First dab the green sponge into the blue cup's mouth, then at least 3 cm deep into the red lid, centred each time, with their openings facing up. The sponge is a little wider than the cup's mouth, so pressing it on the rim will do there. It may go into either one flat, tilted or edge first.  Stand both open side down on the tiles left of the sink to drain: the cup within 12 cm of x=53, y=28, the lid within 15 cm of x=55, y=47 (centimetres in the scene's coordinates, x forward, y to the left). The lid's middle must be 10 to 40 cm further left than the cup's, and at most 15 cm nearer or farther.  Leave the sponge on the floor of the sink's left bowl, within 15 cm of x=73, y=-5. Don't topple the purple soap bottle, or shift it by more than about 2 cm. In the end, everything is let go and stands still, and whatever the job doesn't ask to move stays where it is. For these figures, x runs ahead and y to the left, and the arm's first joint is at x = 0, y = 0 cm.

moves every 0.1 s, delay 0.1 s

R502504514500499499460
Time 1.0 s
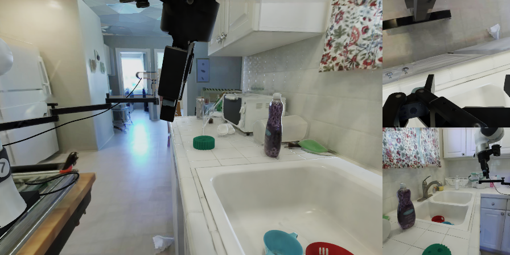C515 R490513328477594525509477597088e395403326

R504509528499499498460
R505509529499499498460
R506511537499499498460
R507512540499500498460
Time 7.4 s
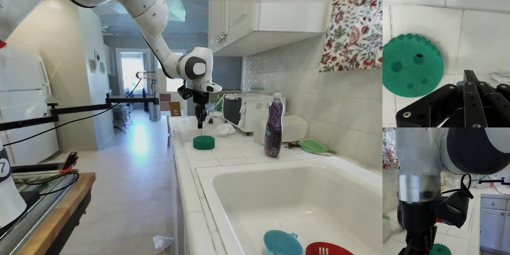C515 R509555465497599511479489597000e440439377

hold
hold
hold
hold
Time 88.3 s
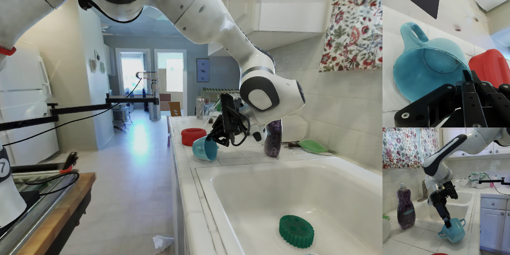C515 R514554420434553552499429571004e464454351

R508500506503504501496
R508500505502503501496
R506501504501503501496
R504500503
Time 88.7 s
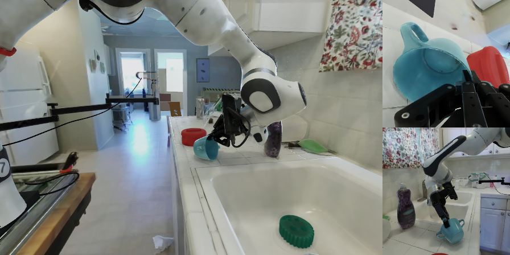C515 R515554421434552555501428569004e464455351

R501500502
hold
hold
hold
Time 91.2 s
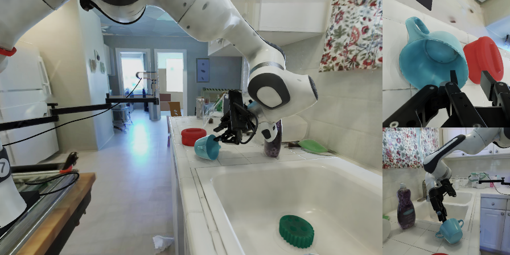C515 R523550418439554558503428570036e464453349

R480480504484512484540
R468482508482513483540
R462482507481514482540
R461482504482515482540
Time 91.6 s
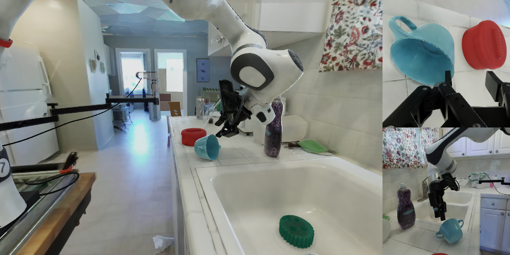C515 R523547422455570556501438579053e455439352

R464484500482516482530
R466487497483516482521
R471492494483516482511
R474496493483515482500
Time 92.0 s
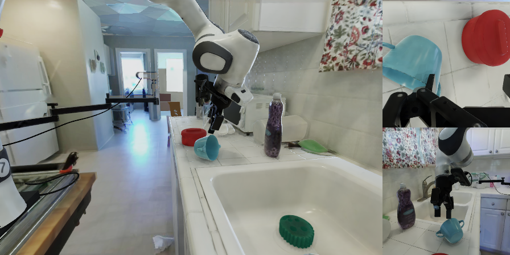C515 R516544427478585548505452587087e439423355

R479501491482514482500
R483505492482514482500
R488509492483514482500
R492512493484514482500
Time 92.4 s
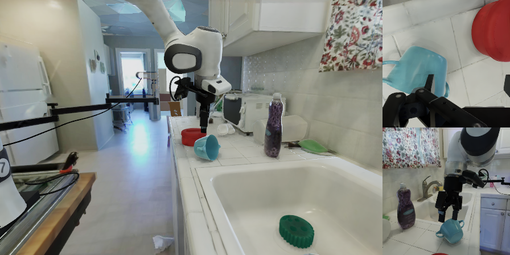C515 R511546427502594534513466593088e428417358

R494513493484514482500
R495514493484514482500
R495514496484513481500
R495514498484513481500
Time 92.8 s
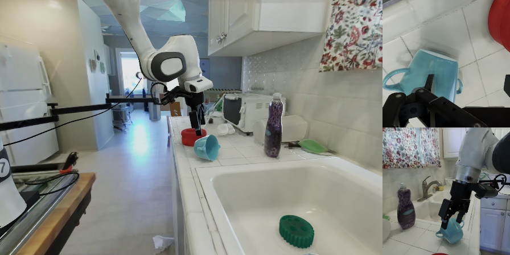C515 R509550426523596516523479595088e420417365

R495513500484514481500
R496511500483514480500
R496508500483514479500
R496506499481514479500
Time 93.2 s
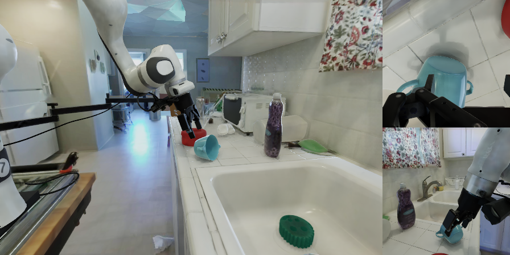C515 R505554426539592497535488593088e407421379

R497503498480513479500
R500499499481512480500
R505496499484510482500e456541533
R507495499485508484500e466537527
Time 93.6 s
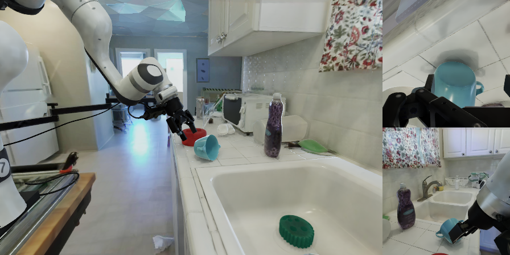C515 R499557426551583478546495588088e390431392

R507494497486508486500
R505494497486508487500
R505493499488506489500
R504493500489505490500
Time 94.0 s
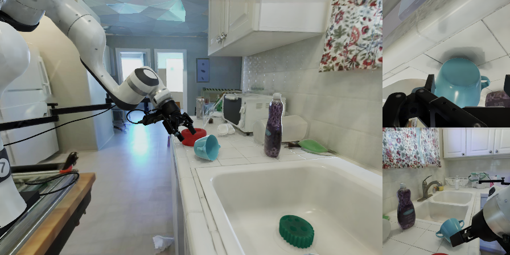C515 R498557425558574466554497584088e381439397

R504493500490504491500
R505493499492503493500
R506493499493502495500
R506492499494501497500
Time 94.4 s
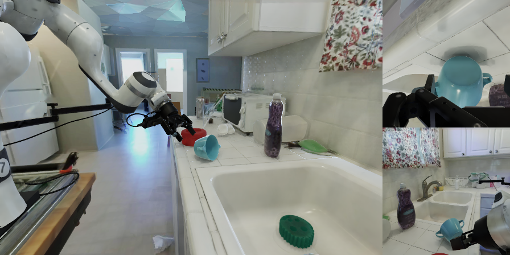C515 R497558426561568460557498582088e377444400

R506492499495500498500
R505492499496500498500
R504494499496500499500
R502497499
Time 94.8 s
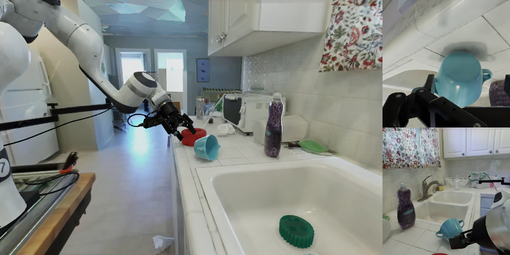C515 R499556425562566457557499582088e377446401

hold
hold
hold
hold
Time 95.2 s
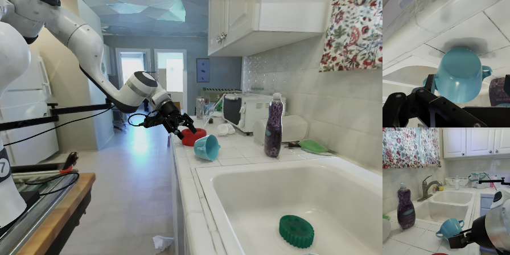C515 R499555425562565456557501582088e377446401

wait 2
R506507495
R512512490501499501500
R520520484
R526527481
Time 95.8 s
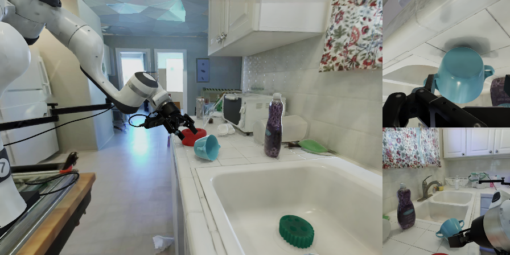C515 R500556424562564455558501581088e377447401

R527530481501497501500
R525530483501497501500
R517523489501497501500
R512518494501497501500
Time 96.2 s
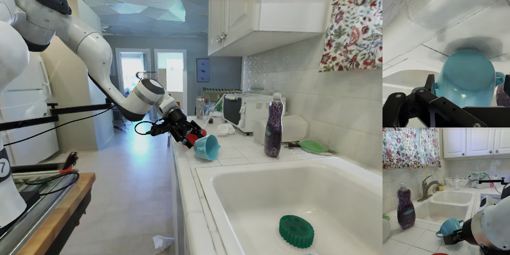C515 R508563418562564455558501581088e382451404

R509514498502497501500
R505511502502497502500
R504508503502498502500
R502507503502498502500
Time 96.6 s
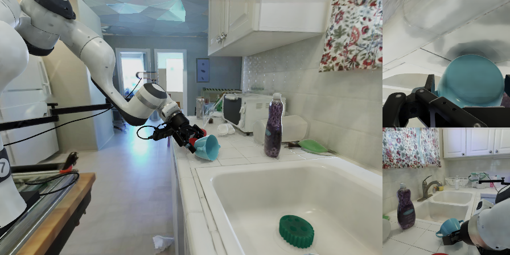C515 R510566415563563455557501582088e384454406

R502505504502498502500
R502505504502498502500
R502505504502498502500
R502505503
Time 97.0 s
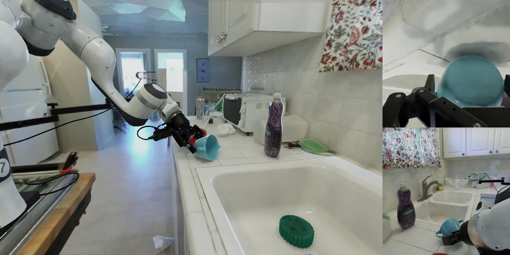C515 R510566416563564456557501582088e385454406

R501504502
R500502501501500501460
R499500501501500501460
R498500501501500500460
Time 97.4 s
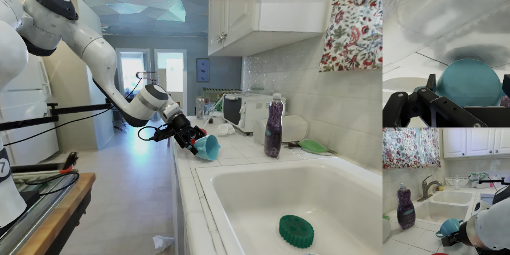C515 R511567416563565457556501583082e386454406

R498500500500500500460
R498500500500500500460
R498500500500500500460
R498500500
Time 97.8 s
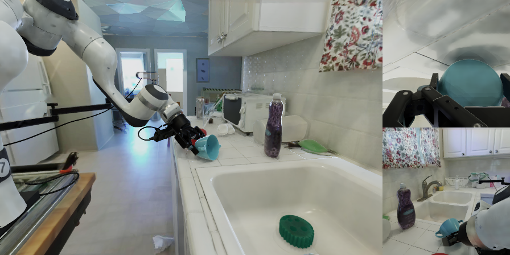C515 R511567416563565457556501583078e386454406

R498500500
R498500500
R498500500
R498493500
R498486500
R498481500
R498476499
R499479496
R498484493
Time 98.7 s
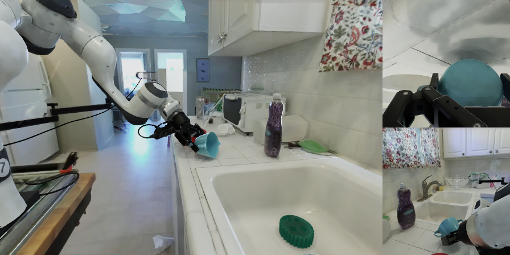C515 R511565418564565459555500584078e385453405

R497489491
R497491490
R497491490
R497492492
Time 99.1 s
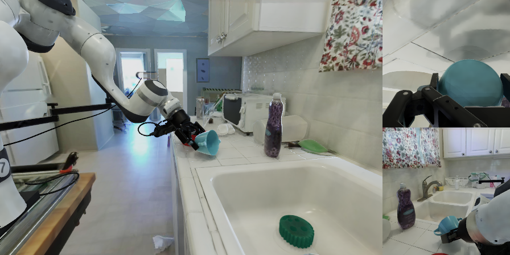C515 R511563418563565459555500584078e385451405

R498494495
R498496498
hold
hold
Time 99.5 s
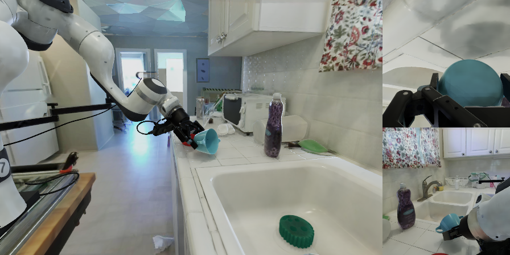C515 R510561416563565457556501583078e384450404

hold
R502500500
R502500500
hold
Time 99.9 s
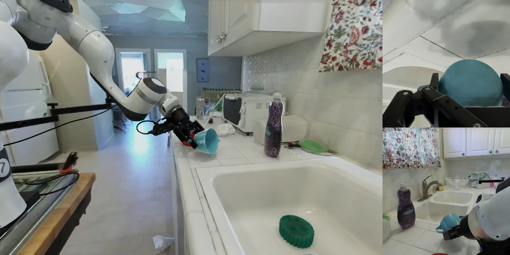C515 R510561416563565457556501583078e384450404

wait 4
R501500501504501504490
R500498502508501508490
R499496503513502514490
R496496505517502520490
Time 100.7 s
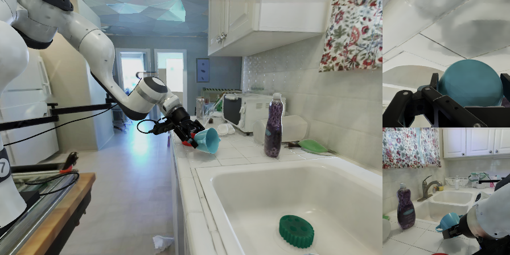C515 R511560416561566457556501583078e386448403

R494496507521501524490
R492495509523501526490
R490494510524501526490
R488493512524501525490
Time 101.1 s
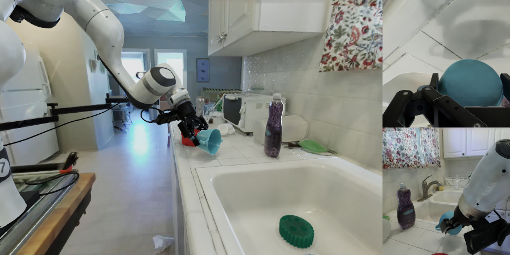C515 R512559415546582467559500581078e399435394

R487492512523501524490
R487492511522501523490
R487494509521501523490
R487496508520501523490
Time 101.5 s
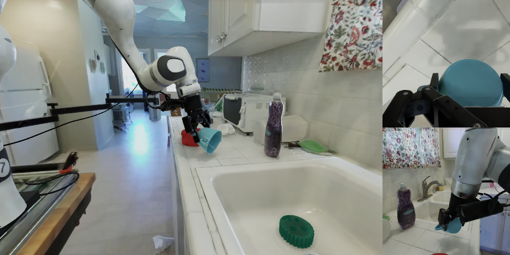C515 R511556417526595485561496580078e412424381

R489497508519502523490
R491498509519502523490
R493501510519502522490
R495503510519502522490
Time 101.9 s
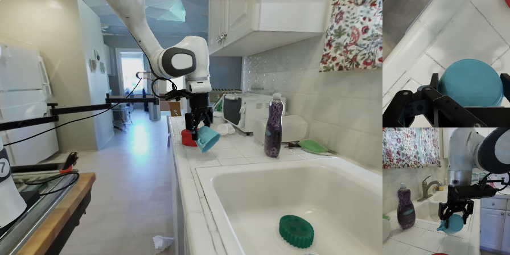C515 R508554417504600503563495578078e421420370

R496506509519502522490
R496508509519502522490
R498510510519502522490
R500513510518502522490
